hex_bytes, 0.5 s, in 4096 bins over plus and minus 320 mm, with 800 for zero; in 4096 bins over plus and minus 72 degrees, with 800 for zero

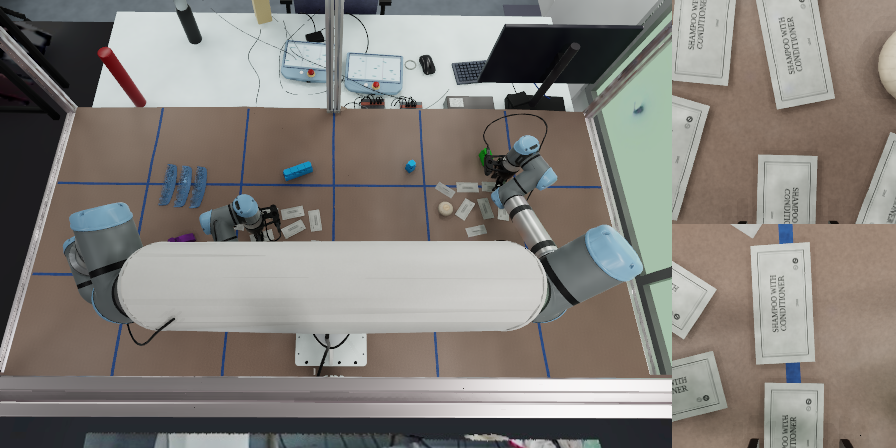R 696 1532 758, 0 100 0, 8 0 100, 58. L -290 1530 520, 0 100 0, 30 0 -95, 58. Camera 1564, 1 94 35, 100 -1 0

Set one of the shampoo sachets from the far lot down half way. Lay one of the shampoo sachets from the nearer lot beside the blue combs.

7FE7F582380080080057980A8008218007FF80D55A
